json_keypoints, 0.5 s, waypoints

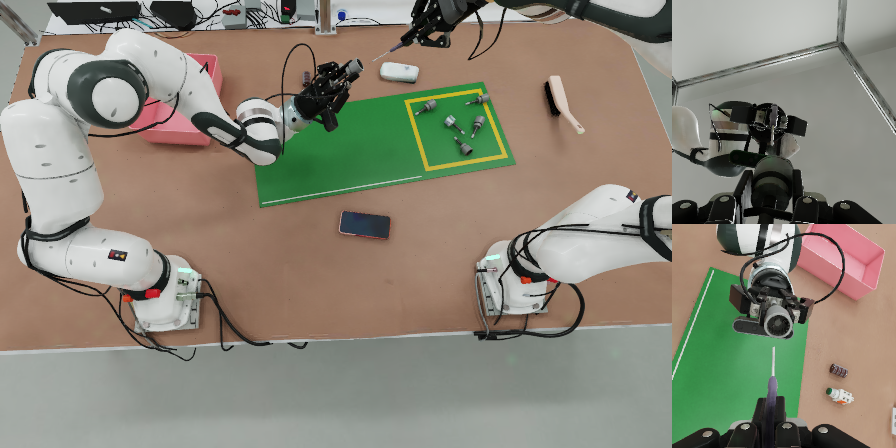R 443 -169 448, 12 58 -80, 89 30 35, 10. L 433 -45 370, 10 -74 66, 96 23 12, 32. Camera -174 26 1018, 31 -2 -95, -4 -100 1
{"right": {"points": [428.1, -238.6, 544.8, 429.3, -173.2, 443.1, 455.9, -164.4, 453.5]}, "left": {"points": [420.8, 44.1, 290.8, 457.8, -39.2, 373.0, 407.8, -51.3, 366.9]}}

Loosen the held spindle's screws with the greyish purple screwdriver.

{"right": {"points": [455.2, -259.7, 471.3, 439.2, -185.2, 378.1, 457.4, -177.7, 383.1]}, "left": {"points": [420.4, 47.2, 289.6, 442.4, -38.9, 370.8, 424.1, -45.6, 366.1]}}
